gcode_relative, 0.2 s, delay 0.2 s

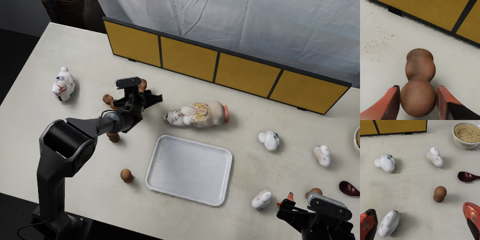R 203 -320 228, 74 -10 -66, -12 -99 2, 99. L 487 226 51, 74 14 -65, 31 -94 15, 37. Camera -8 -48 985, 42 11 -90, 26 -97 0

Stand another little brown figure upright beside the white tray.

T1 G91 G1 X0.0 Y0.0 Z0.0 A0.0 B0.0 C0.0 S99.6
T2 G91 G1 X-8.7 Y-9.6 Z12.6 A-11.8 B2.7 C2.9 S31.6
